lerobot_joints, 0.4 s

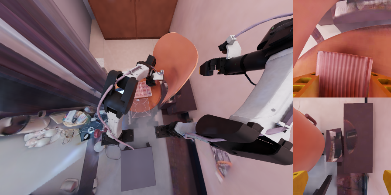R joints -40 90 108 -87 -17 -37, 278 -346 313, 46 1 -89, 1 -100 -1, 94. L joints -31 126 90 -34 19 61, 392 -112 35, 12 -43 -89, -99 5 -16, 49. Camera 63 15 631, 30 -9 -95, -11 -99 6
{"right_j1.pos": -39.9, "right_j2.pos": 90.1, "right_j3.pos": 108.1, "right_j4.pos": -87.0, "right_j5.pos": -17.4, "right_j6.pos": -37.0, "right_grip.pos": 100, "left_j1.pos": -30.6, "left_j2.pos": 125.7, "left_j3.pos": 89.7, "left_j4.pos": -34.4, "left_j5.pos": 18.7, "left_j6.pos": 61.2, "left_grip.pos": 52}

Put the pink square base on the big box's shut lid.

{"right_j1.pos": -39.9, "right_j2.pos": 90.1, "right_j3.pos": 108.1, "right_j4.pos": -87.0, "right_j5.pos": -17.4, "right_j6.pos": -37.0, "right_grip.pos": 100, "left_j1.pos": -29.8, "left_j2.pos": 111.9, "left_j3.pos": 82.9, "left_j4.pos": -38.8, "left_j5.pos": 8.1, "left_j6.pos": 62.7, "left_grip.pos": 47}
